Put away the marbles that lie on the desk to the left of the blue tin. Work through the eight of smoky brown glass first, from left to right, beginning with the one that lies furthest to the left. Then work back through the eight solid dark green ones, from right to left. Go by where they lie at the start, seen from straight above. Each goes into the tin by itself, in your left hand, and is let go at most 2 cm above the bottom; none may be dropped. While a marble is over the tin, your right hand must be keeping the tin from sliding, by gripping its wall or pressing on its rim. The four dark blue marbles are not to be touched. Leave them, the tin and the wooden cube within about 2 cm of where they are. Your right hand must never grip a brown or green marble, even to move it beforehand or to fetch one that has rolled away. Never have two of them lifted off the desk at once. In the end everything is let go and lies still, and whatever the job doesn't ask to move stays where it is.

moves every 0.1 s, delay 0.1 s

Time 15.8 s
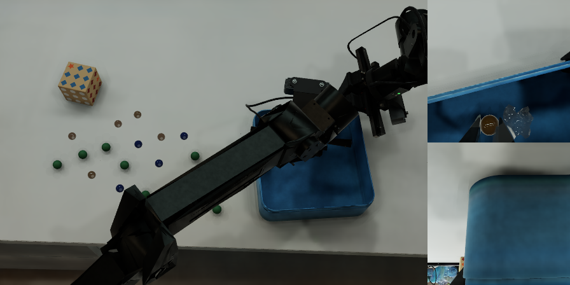C566 R545707358434575495506499400003 L533717350513588546598496480014

L500500500500500501505
hold
hold
L499505499
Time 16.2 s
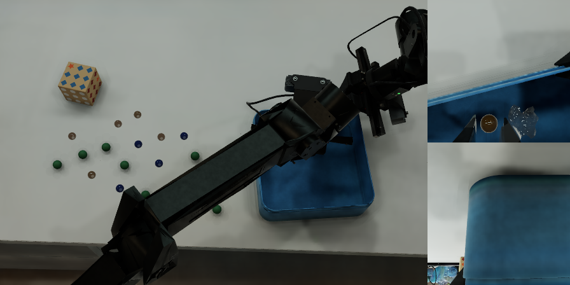C566 R545707358434575495506499400003 L533715350513587547598496481021

L499504499
L494491499
L490476500
L480464501499500499500
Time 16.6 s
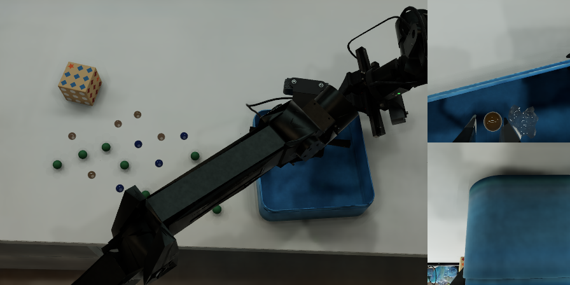C566 R545707358434575495506499400003 L531716349511589545598497481021

L473457503498501499500
L471465502497501499500
L470475501496501500500
L469483499496501500500
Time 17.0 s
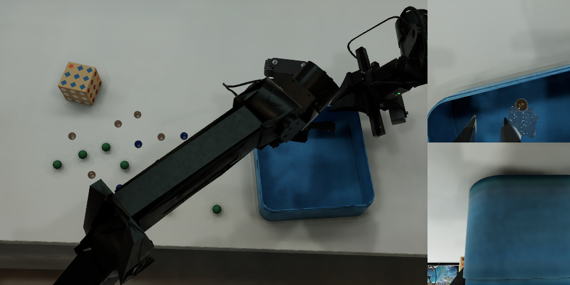C566 R545707358434575495506499400003 L521703351511589543598497482021

L469486498495501500500
L469490501496501500500
L468495501496501500500
L467500500495502500500
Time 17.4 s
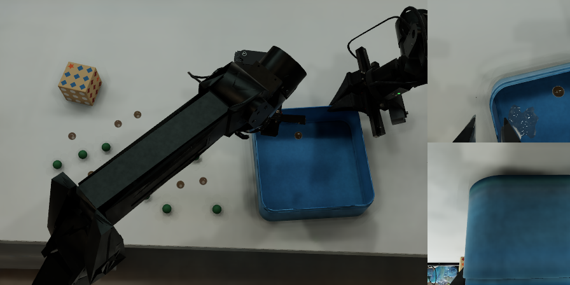C566 R545707358434575495506499400003 L508700350508592538598498482021

L469500501495502499500
L469500502495502499500
L469500501495501499500
L468500500495501500500
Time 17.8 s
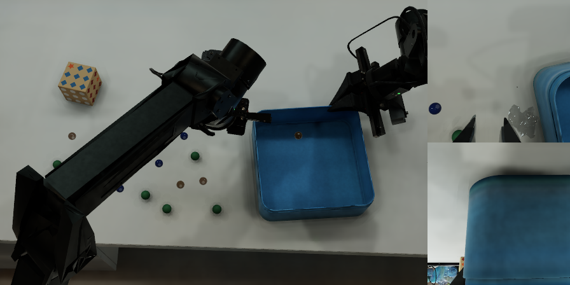C566 R545707358434575495506499400003 L495702350507595531598499482021

L468500500495501500500
L468501500495502500500
L468501499494502500500
L467501499494502500500
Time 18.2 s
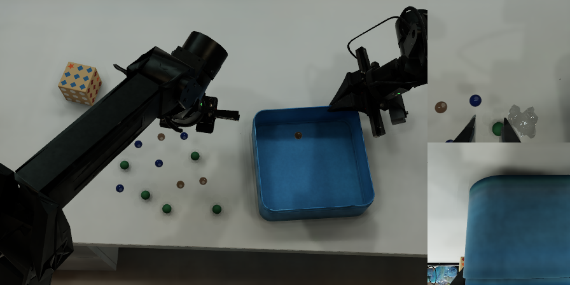C566 R545707358434575495506499400003 L482703351505597525599499483021

L467501499493501500500
L467502499493501501500
L467502498494502501500
L467502497494502500500
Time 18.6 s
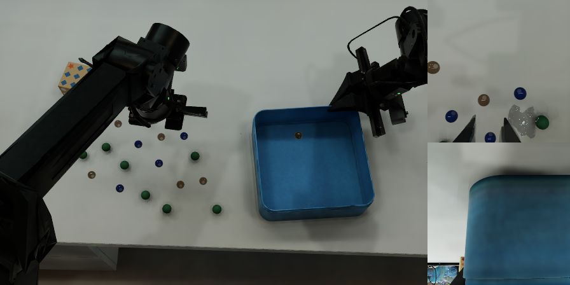C566 R545707358434575495506499400003 L469705351503599517599500483021

L468501498494502500500
L468501498494502500500
L467502498494501500500
L467502498494501500500
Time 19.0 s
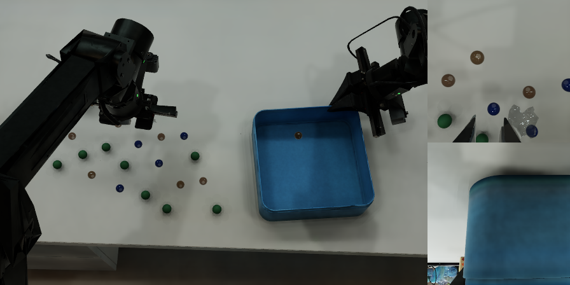C566 R545707358434575495506499400003 L456706351501599510599500483021

L467502498495501500500
L468503498495502500500
L468504498495502500500
L469505498495502499500
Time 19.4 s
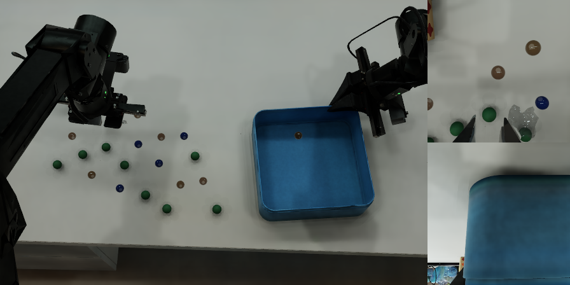C566 R545707358434575495506499400003 L442707351500600505599501483021

L472506498495501499500
L480505498496501499500
L485505498497501499500
L489504499
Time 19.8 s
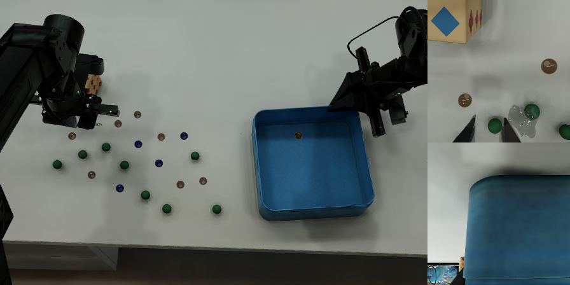C566 R545707358434575495506499400003 L432709351499600500599501483021

L489505499
L491505500
L493504500
L494504500
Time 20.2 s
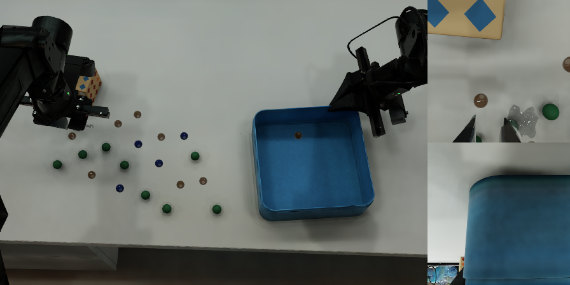C566 R545707358434575495506499400003 L427710351499600499599501483021

L495504500
L495504500
L496503500
L498502499
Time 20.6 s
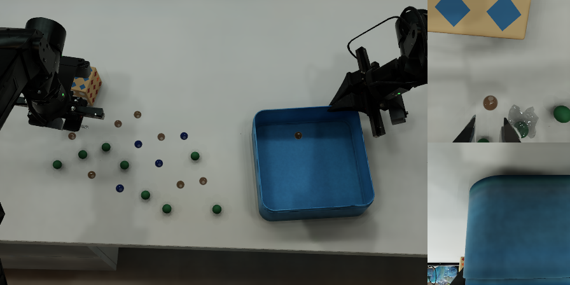C566 R545707358434575495506499400003 L425711351499600499598501482021

hold
hold
hold
hold
L502506500499501499512
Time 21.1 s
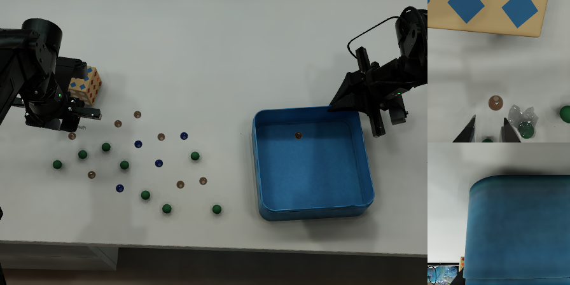C566 R545707358434575495506499400003 L424712351499600499598501482021

L501511499499500500512
L501513499499500500507
L501510500
L502508501
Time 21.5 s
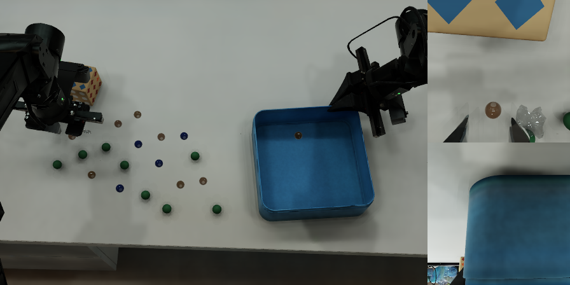C566 R545707358434575495506499400003 L424715350499600498598500482032

L502508500
L502509500
L502508500
L502505500
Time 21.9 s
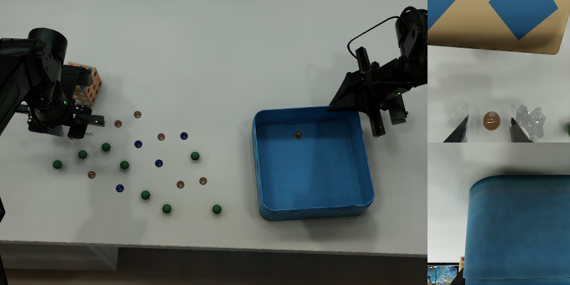C566 R545707358434575495506499400003 L425718350499600498598500482032

L502502500
hold
hold
hold
L501500500500500500468
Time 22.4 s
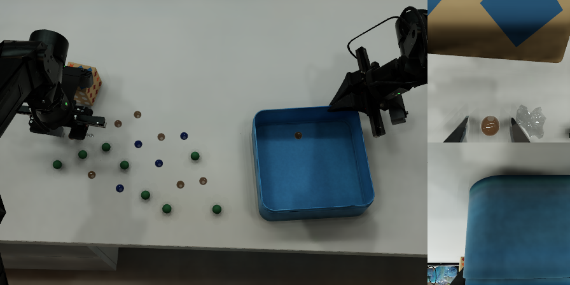C566 R545707358434575495506499400003 L425719350500600498598500482032

L501500500500500500468
L500500500500500500482
L500500500500500500488
L500500500500500500488
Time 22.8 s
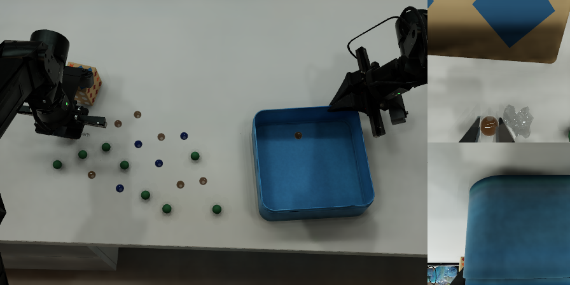C566 R545707358434575495506499400003 L425719350500600498598500481014

L500500500500500500488
L503488500
L506476500
L515465499501500499490
L523459497503500499490
L528462497504500499490
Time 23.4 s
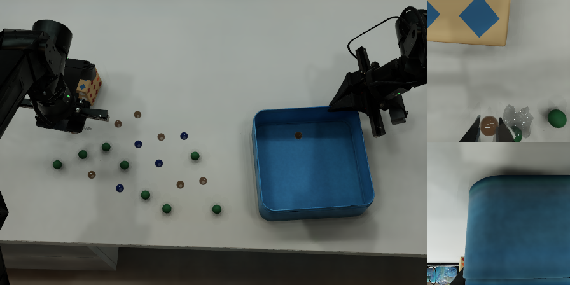C566 R545707358434575495506499400003 L429711350500600499598500481014

L529468497504499499490
L529477497503499498490
L530481498503499498490
L533486498504499498490
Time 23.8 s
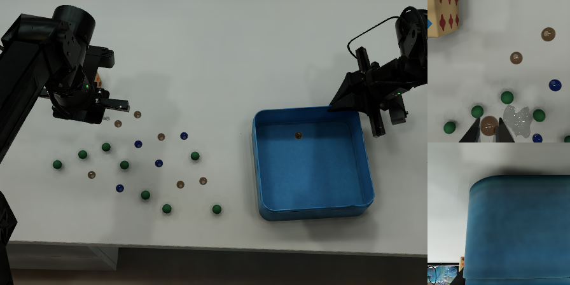C566 R545707358434575495506499400003 L440701350501600503598500481014

L534490498505499499490
L534493499506499499490
L533495501506499499490
L532495501506499499490
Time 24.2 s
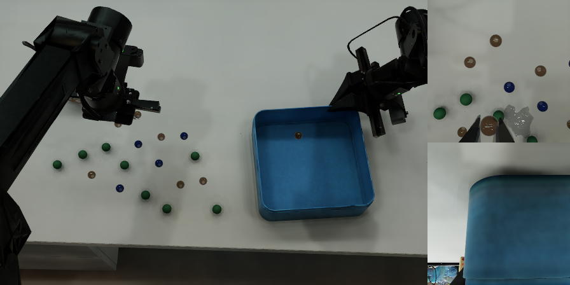C566 R545707358434575495506499400003 L454699349503600508598498480013

L533495502506499499490
L533496502507498499490
L533497502507498499490
L533498502506499499490
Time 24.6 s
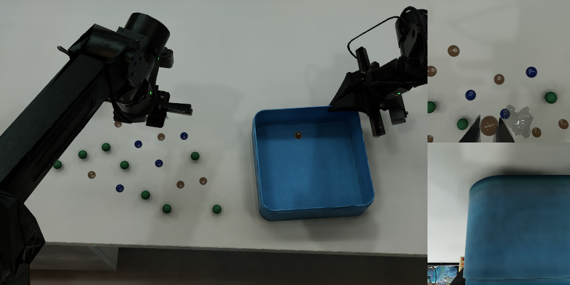C566 R545707358434575495506499400003 L467698348505599514598498481013

L533498502506499499490
L533498503506499499490
L534497503507499499490
L534497503507499499490
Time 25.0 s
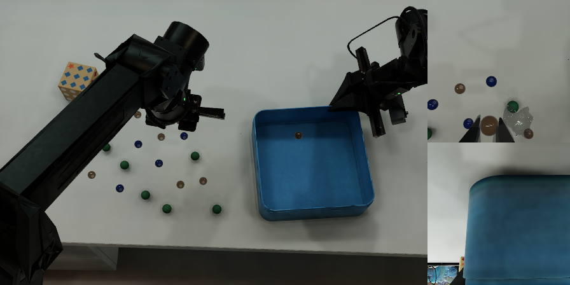C566 R545707358434575495506499400003 L480698348507598520598497480013

L533497502507498498490
L533497503506498498490
L533497503506498499490
L533497503506499499490
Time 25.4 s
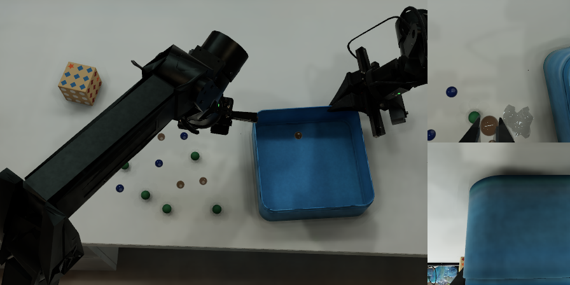C566 R545707358434575495506499400003 L493698348509596526598496480013

L533497502506499499490
L533496502506499499490
L532497501505499500490
L531501501505499500490
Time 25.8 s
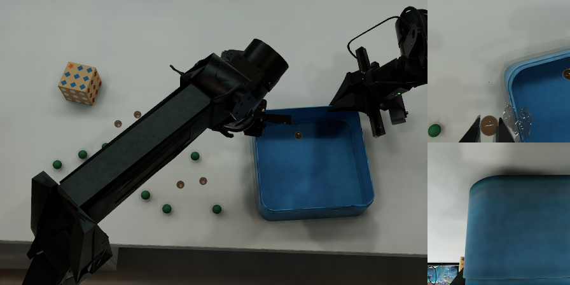C566 R545707358434575495506499400003 L507698348511594532598496480013

L530505501504499500490
L528510501504498500490
L525515501504498500490
L521519501504499500490
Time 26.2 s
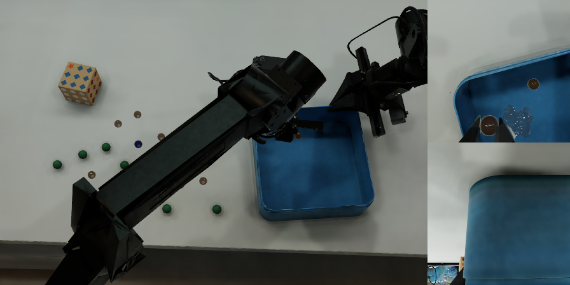C566 R545707358434575495506499400003 L519702347511593535598496480013

L518519503504499500490
L513513505504499500490
L509510504503499500490
L508507504
